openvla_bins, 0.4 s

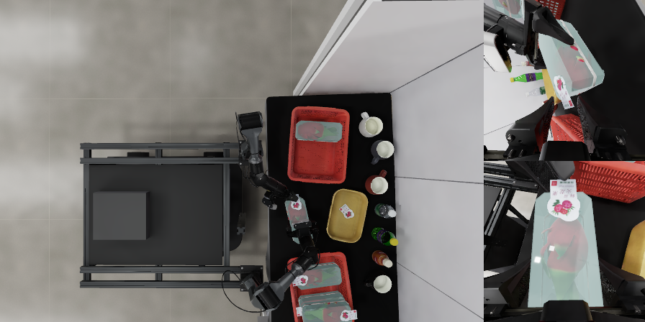R 262 274 1924, -11 -55 83, 98 -20 0, 85. L 225 164 1885, 72 44 53, -45 -28 85, 40. Camera 2011, -2 -1 -100

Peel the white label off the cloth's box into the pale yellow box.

128 128 128 128 128 128 192 127 129 128 128 128 128 82
